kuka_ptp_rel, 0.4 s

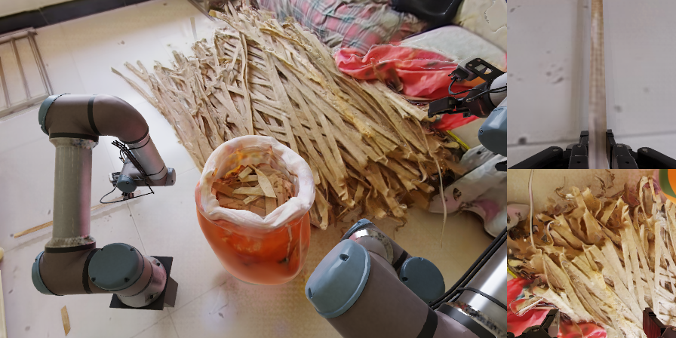R joints 46 -127 110 -95 -69 -42, 379 -442 745, 51 1 -86, -4 100 -1, 88. L joints 94 -28 114 -164 -64 65, 430 676 34, -22 42 -88, 88 47 0, 21. Camera -150 50 1265, 53 0 -85, 5 -100 2

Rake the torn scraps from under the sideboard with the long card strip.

L: PTP_REL {A1 1.09, A2 0.79, A3 2.59, A4 -5.65, A5 0.96, A6 5.30}
L: GRIP(0.0)
